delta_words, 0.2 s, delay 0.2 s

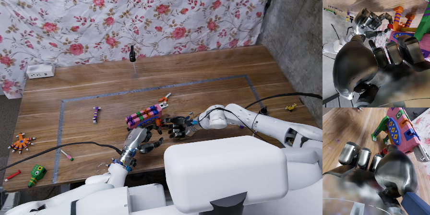R 0 999 696, -97 1 23, 0 -100 2, 11, tips 4 -161 235, 4 -180 236, 9 -149 145, 31 -152 139, 49 -153 126. L 2 938 589, 86 39 31, -20 -31 93, 14, tips -30 159 223, -29 181 220, -17 158 128, 3 162 122, 21 171 111. Camera 1060, 0 78 62, 100 0 0

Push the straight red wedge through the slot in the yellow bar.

R left 1 away 3 tipaway 1 close 11i500500500 L right 0 tipaway 0 open 3t500500500i500499500r500500500
